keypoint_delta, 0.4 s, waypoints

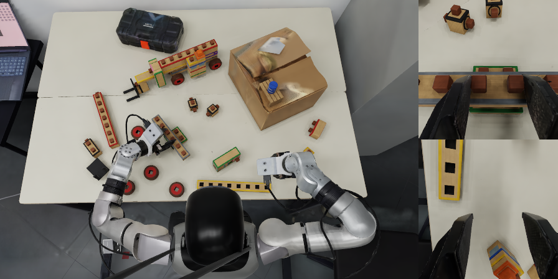R 195 919 219, -22 96 17, -10 -19 98, 45. L -150 967 341, 69 50 53, 61 0 -79, 45. Camera 1034, -1 95 32, 100 1 0

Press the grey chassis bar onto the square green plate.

R500500500500501495500500504 L499507499473500535529500464
